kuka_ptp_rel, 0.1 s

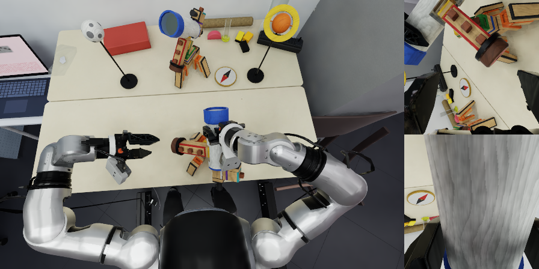R joints -110 -75 74 -22 -11 -27 61, 286 -44 233, 51 32 -80, -20 95 25, 60. L joints -102 91 -98 17 -34 -79 -50, 240 135 231, 10 -84 -54, -26 50 -83, 74. Camera 138 0 703, 27 -1 -96, -5 -100 0

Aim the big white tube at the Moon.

R: PTP_REL {A1 -0.53, A2 0.81, A3 -0.34, A4 0.33, A5 -1.80, A6 -2.04, A7 -0.70}
R: GRIP(47.4)
L: GRIP(74.6)
